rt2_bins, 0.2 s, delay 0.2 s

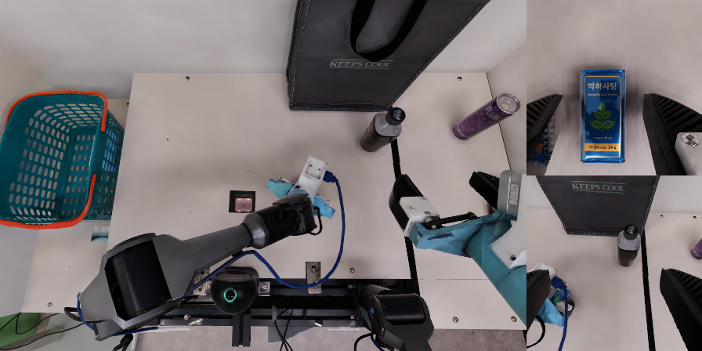R 207 -278 490, 78 3 -63, 5 -100 1, 94. L 264 -121 171, 36 -17 -91, -45 -89 -1, 66. Camera 112 -27 863, 27 1 -96, 0 -100 -1

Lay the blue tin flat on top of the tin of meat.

0 129 131 122 130 132 127 12 127 136 138 126 128 125 77
